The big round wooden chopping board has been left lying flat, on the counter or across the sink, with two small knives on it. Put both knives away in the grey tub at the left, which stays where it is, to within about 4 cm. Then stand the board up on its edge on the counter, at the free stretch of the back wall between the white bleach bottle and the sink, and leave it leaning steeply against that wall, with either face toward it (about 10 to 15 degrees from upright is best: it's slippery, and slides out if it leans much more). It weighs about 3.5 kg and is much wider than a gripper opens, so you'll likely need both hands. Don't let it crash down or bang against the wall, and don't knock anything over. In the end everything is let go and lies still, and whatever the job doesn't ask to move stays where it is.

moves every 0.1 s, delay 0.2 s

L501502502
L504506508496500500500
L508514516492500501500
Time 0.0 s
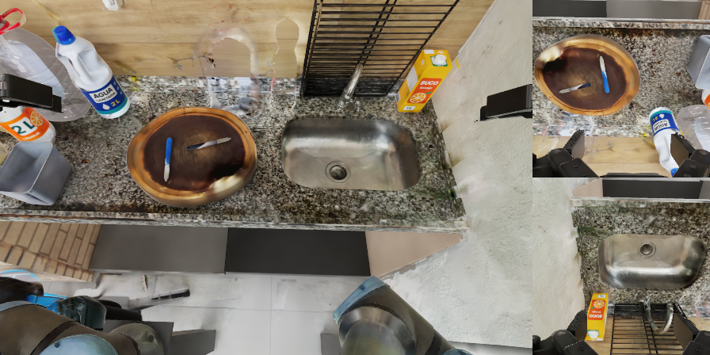C562 R587580318502587549400501503087 L405580324502587550400501503087

L512522525487500501500
L515530532485500501500
L517538538482499501500
L518547541480499501500
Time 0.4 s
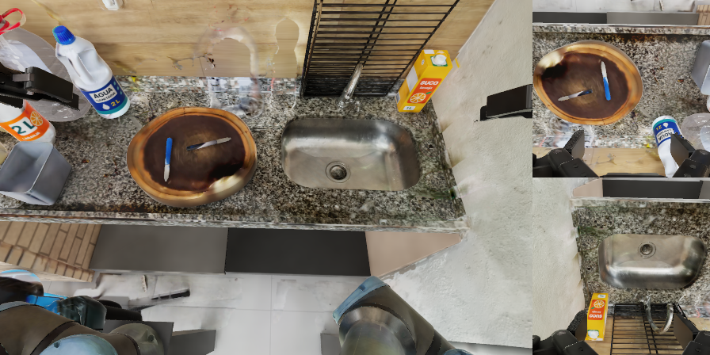C562 R587580318502587549400501503087 L409587332501593537400500503087

L518556542477498501500
L518564542476497500500
L517570540476497500500
L515574536476496500500
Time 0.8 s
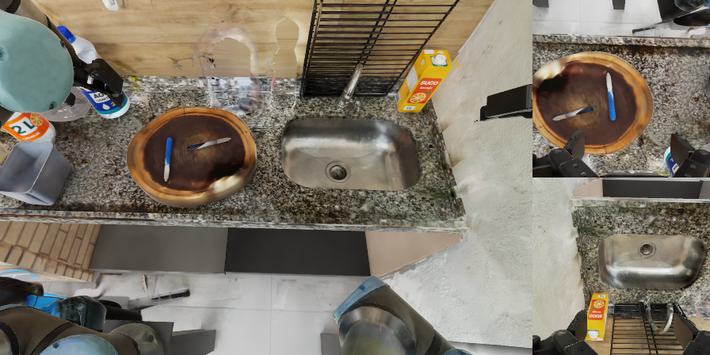C562 R587580318502587549400501503087 L415606347500599510400500501087

L512576531477496500500
L509576526478496499500
L507573521480496499500
L505566515482496499500
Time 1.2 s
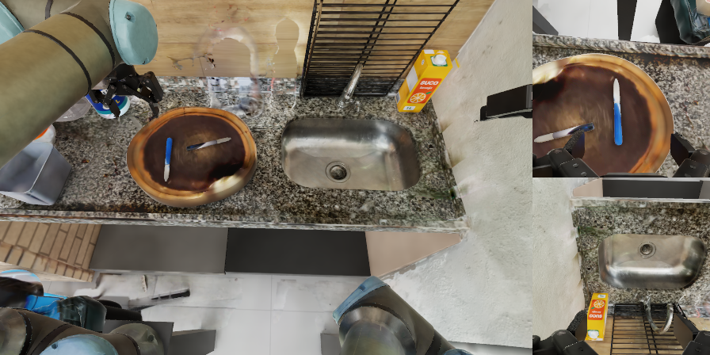C562 R587580318502587549400501503087 L420634359501598481400500496087

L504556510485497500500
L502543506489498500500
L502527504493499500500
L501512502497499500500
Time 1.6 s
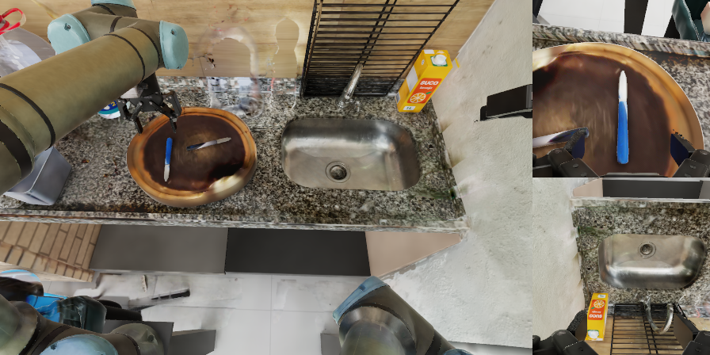C562 R587580318502587549400501503087 L422655364503592462400500492087

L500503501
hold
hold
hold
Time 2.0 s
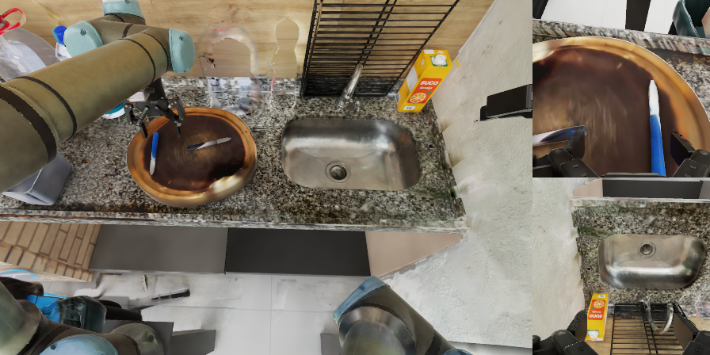C562 R587580318502587549400501503087 L422658364503591459400500491087

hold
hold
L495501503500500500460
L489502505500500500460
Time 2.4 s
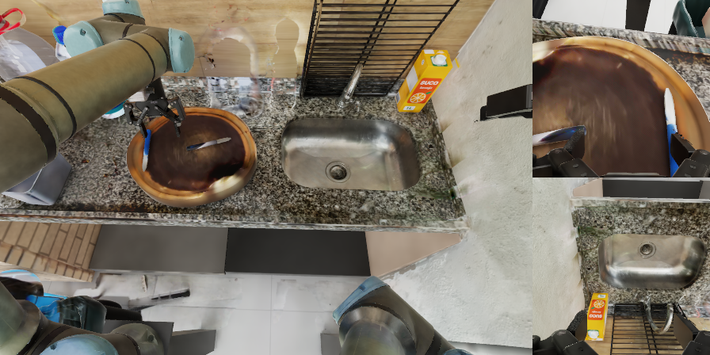C562 R587580318502587549400501503087 L422658364503591459400500491087

L485502507500500500460
L485502507500500500466
L486502507500500500482
L485503507500500500489
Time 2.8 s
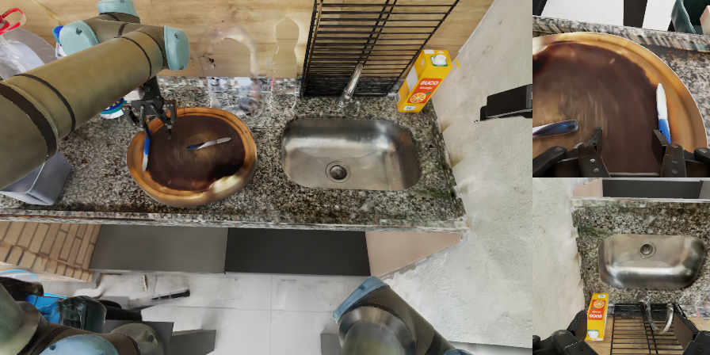C562 R587580318502587549400501503087 L417659366503591459400500491047

L485503507
L490502505
L490503505
L489503505
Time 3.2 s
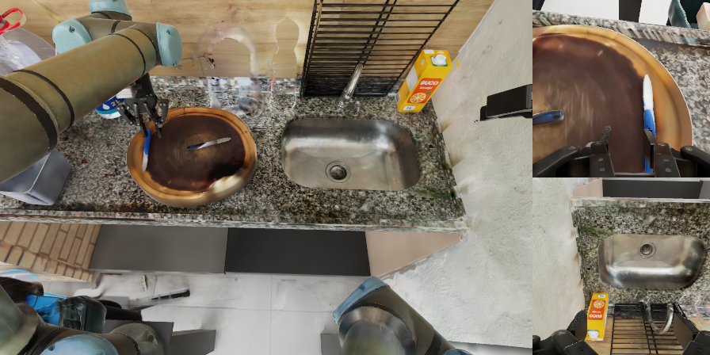C562 R587580318502587549400501503087 L412660369504591459400500491036

L485505507
L486504506
L486505506
L488504505
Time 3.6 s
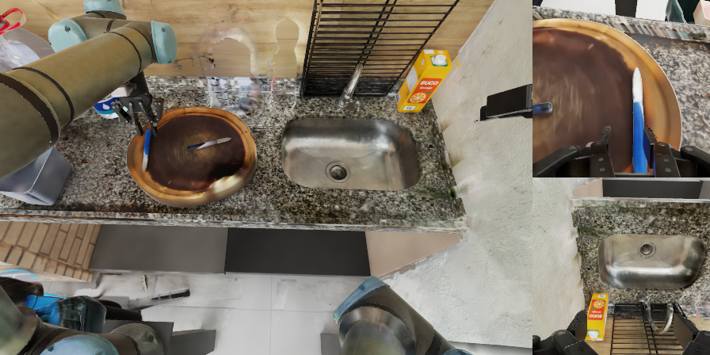C562 R587580318502587549400501503087 L408661371504591459400500491036

L493508503
L497510501
L500512500
L500512500
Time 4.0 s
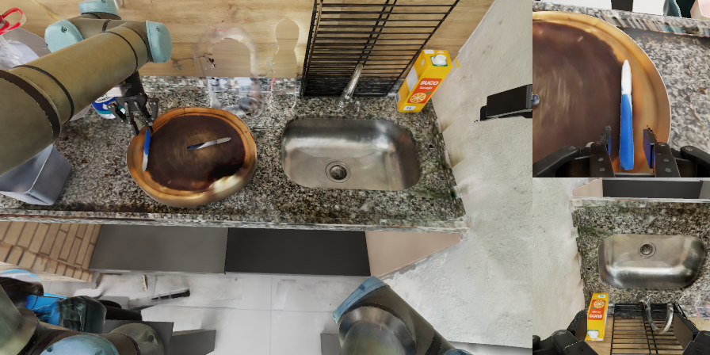C562 R587580318502587549400501503087 L405664372504591460400500491036

L500511500
L500510499
L500509499
L500507499
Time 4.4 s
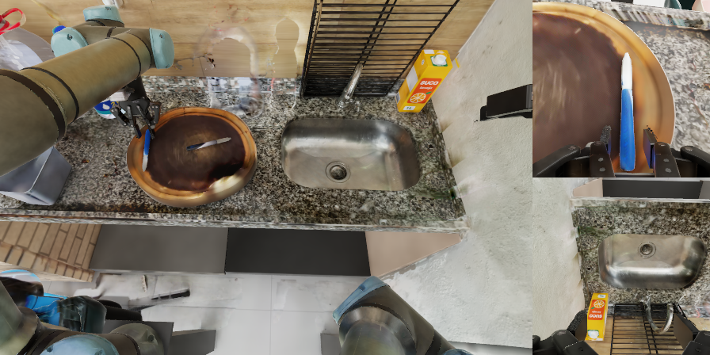C562 R587580318502587549400501503087 L405667372504591460400500491036

L500504499
L500502499
hold
hold
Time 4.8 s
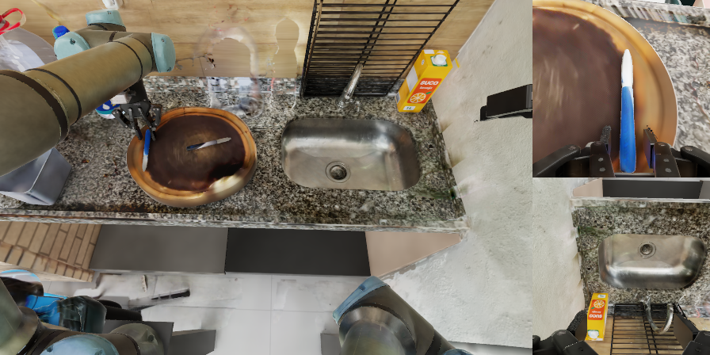C562 R587580318502587549400501503087 L405669372504591459400500491036

L500501500500500500463
L500501500500500500463
L500500499500500500464
L500500499500500500480
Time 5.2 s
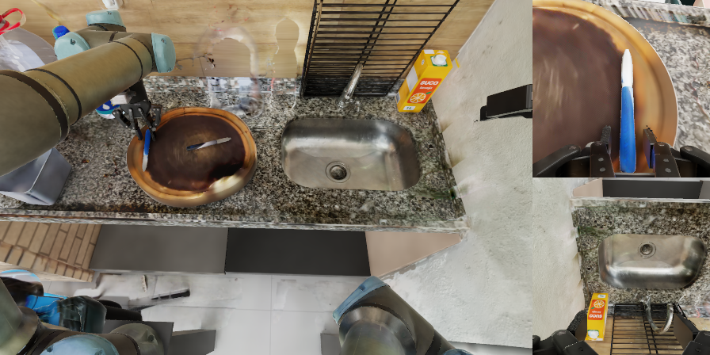C562 R587580318502587549400501503087 L405669372504591460400500491020

L500500499500500500485
L500500500500500500485
L500500500500500500485
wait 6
L500494500
L500488500
L500482501
L500483501
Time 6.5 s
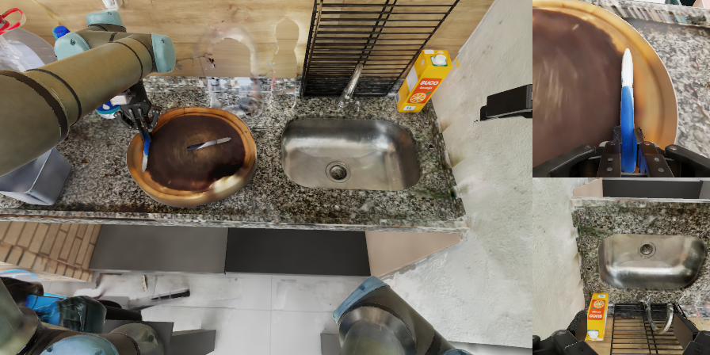C562 R587580318502587549400501503087 L405668372503591459400500491014

L500489501
L500495501
L500498502
L500498501
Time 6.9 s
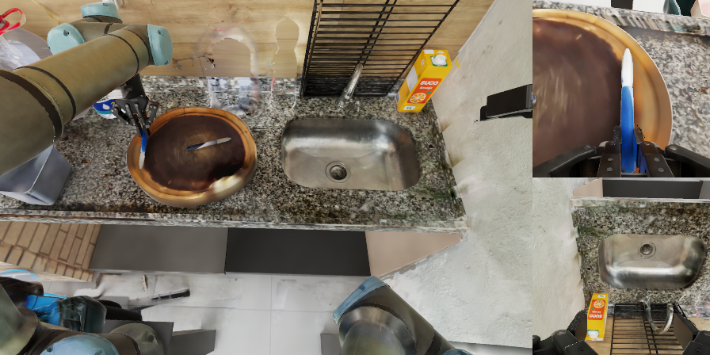C562 R587580318502587549400501503087 L405664372504591459400500491014

L500498501
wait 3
L491497501502501499490
L469488501507501496490
L437476498514502494490
L408464491520504493490
L390455481525505495490
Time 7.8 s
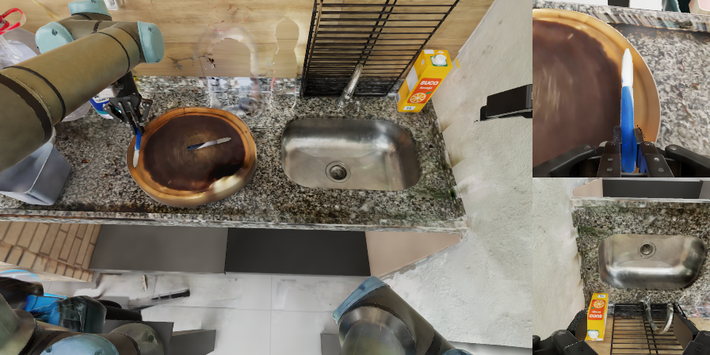C562 R587580318502587549400501503087 L395660372507594467400504492014

L383450470527506498490
L387449459527506502490
L401453454523506506490
L423462456518504507490
